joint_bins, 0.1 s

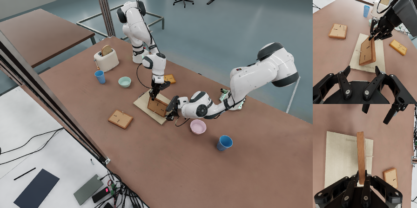R joints 30 29 26 -109 -45 144 -4, 425 10 123, 35 7 -93, 93 1 35, 23. L joints 39 33 -65 -130 -21 149 79, 467 186 143, -15 -65 -74, -97 -5 24, 87. Camera 1017 493 1056, -48 -37 -80, -60 80 -1

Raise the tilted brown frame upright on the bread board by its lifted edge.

123 133 133 137 138 120 117 0 133 131 123 124 125 134 136 248
